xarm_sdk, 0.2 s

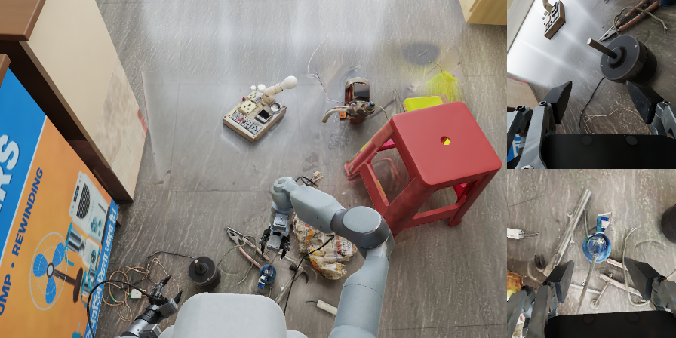R 389 -95 166, -46 9 -88, 18 98 1, 66. L 264 237 194, 78 -31 -54, -62 -51 -60, 69. Camera 20 -23 1560, 46 1 -89, 5 -100 2
right.set_servo_cartesian([388.9, -95.0, 165.8, 179.2, -27.9, 170.2])
right.set_gripper_position(552)
left.set_servo_cartesian([264.4, 236.8, 193.9, -132.2, -35.9, -83.5])
left.set_gripper_position(575)

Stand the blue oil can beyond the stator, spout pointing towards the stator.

right.set_servo_cartesian([384.2, -94.1, 146.0, 180.1, -28.3, 171.0])
right.set_gripper_position(556)
left.set_servo_cartesian([264.4, 236.8, 193.9, -132.2, -36.0, -83.5])
left.set_gripper_position(584)
